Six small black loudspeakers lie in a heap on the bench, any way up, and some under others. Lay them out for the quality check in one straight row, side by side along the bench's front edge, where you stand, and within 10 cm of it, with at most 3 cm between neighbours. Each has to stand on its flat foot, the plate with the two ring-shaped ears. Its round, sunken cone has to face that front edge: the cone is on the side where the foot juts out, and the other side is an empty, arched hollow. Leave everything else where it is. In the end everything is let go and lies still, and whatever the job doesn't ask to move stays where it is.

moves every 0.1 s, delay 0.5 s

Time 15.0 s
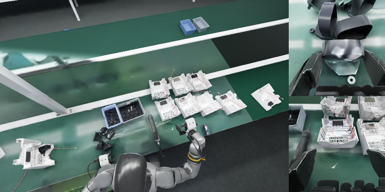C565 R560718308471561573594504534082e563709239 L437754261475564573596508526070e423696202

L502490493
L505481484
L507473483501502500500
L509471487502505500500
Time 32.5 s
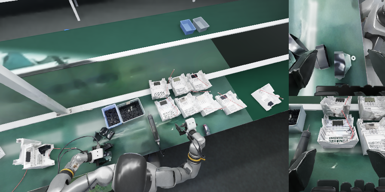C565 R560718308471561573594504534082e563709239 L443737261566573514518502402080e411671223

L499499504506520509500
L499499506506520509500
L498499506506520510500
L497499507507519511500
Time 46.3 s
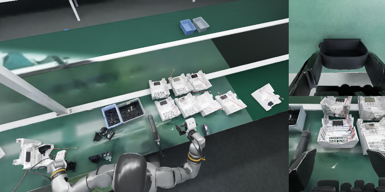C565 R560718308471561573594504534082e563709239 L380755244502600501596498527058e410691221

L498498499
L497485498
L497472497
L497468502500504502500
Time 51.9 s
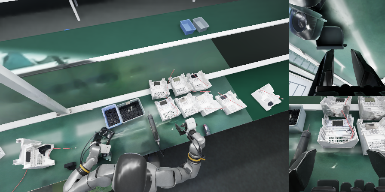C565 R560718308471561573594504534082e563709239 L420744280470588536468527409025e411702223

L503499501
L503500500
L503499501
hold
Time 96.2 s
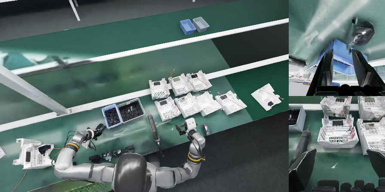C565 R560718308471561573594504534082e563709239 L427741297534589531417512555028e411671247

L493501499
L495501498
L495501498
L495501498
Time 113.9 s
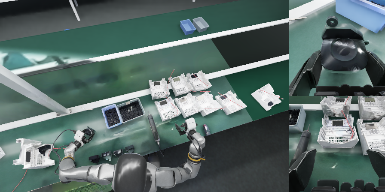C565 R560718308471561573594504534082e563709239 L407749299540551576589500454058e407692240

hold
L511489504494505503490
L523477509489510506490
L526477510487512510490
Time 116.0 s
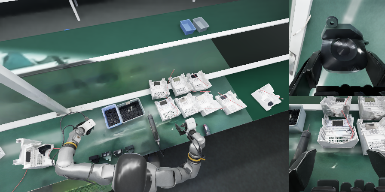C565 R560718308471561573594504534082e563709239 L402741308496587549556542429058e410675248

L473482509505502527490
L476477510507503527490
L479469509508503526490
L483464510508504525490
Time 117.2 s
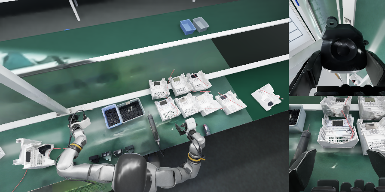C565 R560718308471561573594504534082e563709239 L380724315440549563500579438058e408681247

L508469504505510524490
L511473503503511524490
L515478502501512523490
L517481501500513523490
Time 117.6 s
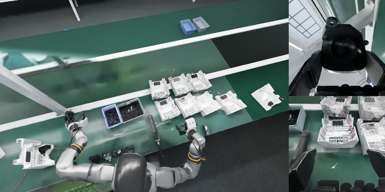C565 R560718308471561573594504534082e563709239 L378711316433525570472579445058e409679247

L519488499498514521490
L520496497496515520490
L521505494493515518490
L522510492491516517490
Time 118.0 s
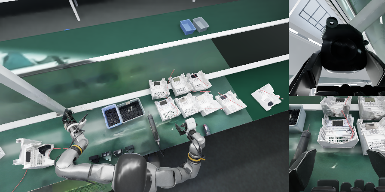C565 R560718308471561573594504534082e563709239 L379705315436508576450571450058e410677247

L522515489488516514490
L521520486486515512490
L518526481484514509490
L517530478483513508490
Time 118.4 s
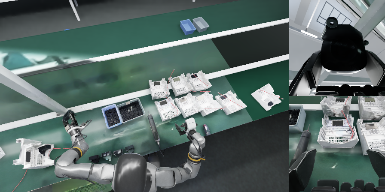C565 R560718308471561573594504534082e563709239 L385704313448498586426551457058e410674248

L512520484488509505490
L512521483488509504490
L512524479486510504490
L510521482488509503490
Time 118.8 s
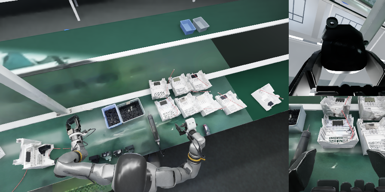C565 R560718308471561573594504534082e563709239 L391711308463507593413533463058e411672248

L509519479487507502490
L507521472484506501490
L506520472485505500490
L505521469485504499490
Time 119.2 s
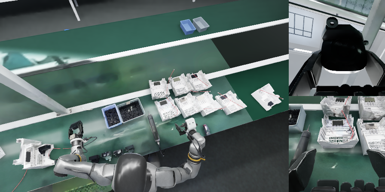C565 R560718308471561573594504534082e563709239 L394719301471521594408521467058e412672249

L504523465483504499490
L504521467484504500490
L505520467483504499490
L506522463482504499490
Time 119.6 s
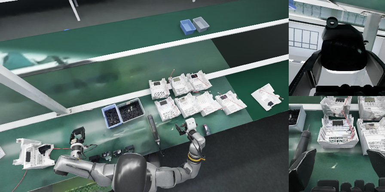C565 R560718308471561573594504534082e563709239 L396725294478534591405515471058e412671250

L505519466483503499490
L504517463483503498490
L503516459482502498490e500497496
L503514461483501498490e500497495
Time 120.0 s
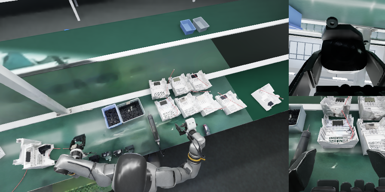C565 R560718308471561573594504534082e563709239 L397732285481549585404510473058e412671250

L502513458482500498490
L501513451479499497490
L501510458481499498490
L502513460482499498490
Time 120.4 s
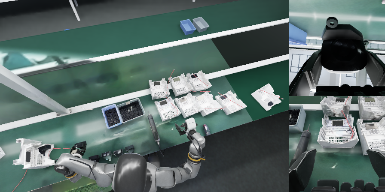C565 R560718308471561573594504534082e563709239 L398738274485564575403506476058e413671251

L502515462484499498490
L502514466486499498490
L502514477491499499490
L501516483494499499490
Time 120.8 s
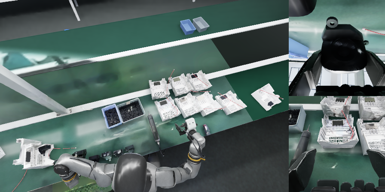C565 R560718308471561573594504534082e563709239 L399741263487577563403504475058e412671250

L501516486495499499490
L501514488495500499490
L501510488495500499490
L502509488496500499490
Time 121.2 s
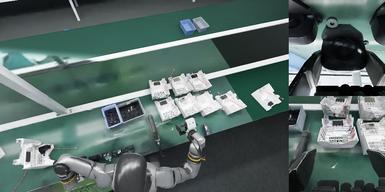C565 R560718308471561573594504534082e563709239 L399746255487584552403502474058e412673249

L501509489496500500490
L502510489496500499490
L502510489496500499490
L502508490497500499490
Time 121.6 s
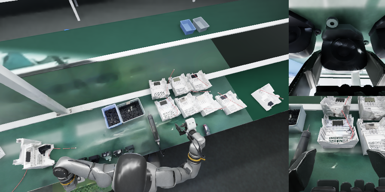C565 R560718308471561573594504534082e563709239 L399751254488585551403502474058e410675247

L502504490497500499490
L502502491497500499490
L502501490496500499490
L502501490497500500490
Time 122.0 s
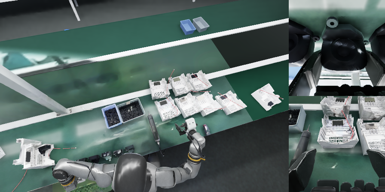C565 R560718308471561573594504534082e563709239 L399754253488586550403501474058e410676245

L502501490497499500490
L502501491
L501501494
L501501496
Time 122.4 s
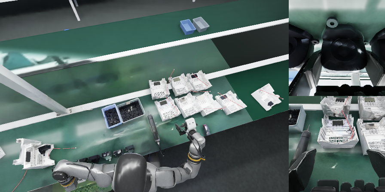C565 R560718308471561573594504534082e563709239 L399755253488586550403502474058e409677244

L501501497
L500501497
L500501498
L500501498
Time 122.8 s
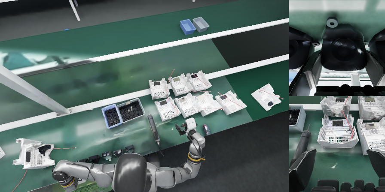C565 R560718308471561573594504534082e563709239 L399755252488586549403501474058e409677244

hold
hold
L500500499500500500514
L500500500500500500514
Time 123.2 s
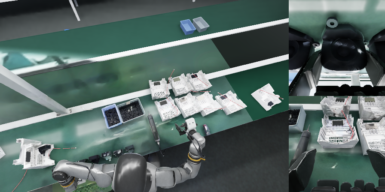C565 R560718308471561573594504534082e563709239 L399755252487586549403501474058e409677244

L500500500500500500512
L499498503
L499498503
L500499503
hold
L502488495
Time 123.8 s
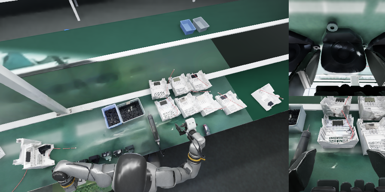C565 R560718308471561573594504534082e563709239 L399755250488587547404501473071e409677244

L503476489
L504466483500500500510
L503463481500499500510
L503458479500499501505
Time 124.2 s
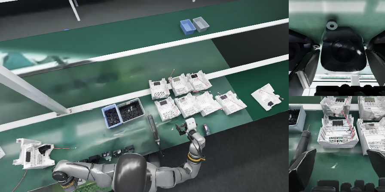C565 R560718308471561573594504534082e563709239 L399755251488587548404501474071e409676244

L502455477
L500470483498498502500
L497486487497498503500
L498496492497498502500
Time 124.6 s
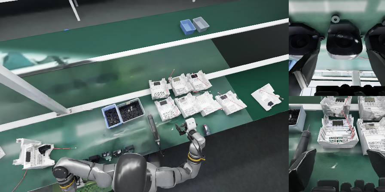C565 R560718308471561573594504534082e563709239 L401745247490587549403503476080e411674247

L498498496
L498499496
L498499497
L498500497
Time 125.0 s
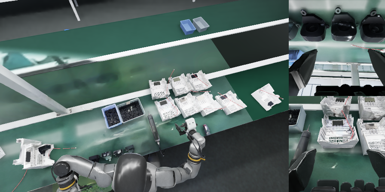C565 R560718308471561573594504534082e563709239 L402734242490586550403503475080e412671248

L499500498
hold
hold
hold
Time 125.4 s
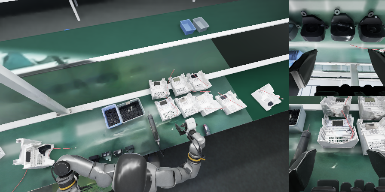C565 R560718308471561573594504534082e563709239 L402734242489587549403502474080e412671248

hold
hold
hold
hold
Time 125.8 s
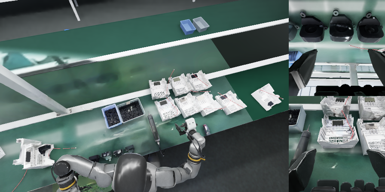C565 R560718308471561573594504534082e563709239 L402734241488587548403501474080e412671248

hold
hold
hold
hold
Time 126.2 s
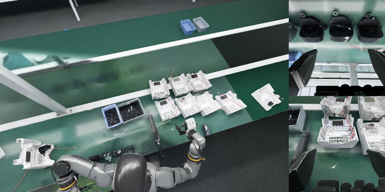C565 R560718308471561573594504534082e563709239 L402734241488587548404501474080e412671248

hold
hold
hold
hold
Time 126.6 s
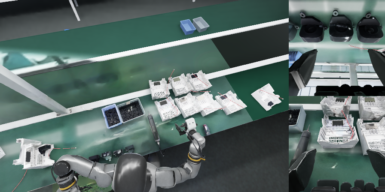C565 R560718308471561573594504534082e563709239 L402734241488587548404501474080e412671248

done
